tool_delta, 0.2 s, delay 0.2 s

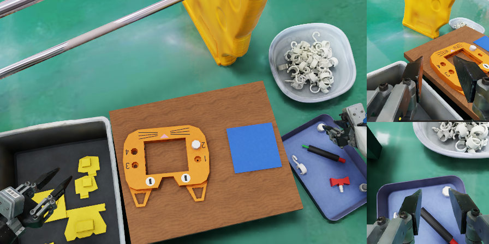R 391 1044 386, -21 81 54, 92 -2 39, 34. L -257 870 206, 56 32 77, 83 -17 -53, 35. Camera 1193, 0 94 35, 100 0 0

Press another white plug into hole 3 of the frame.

R447528565488499521501 L500500500500500500501
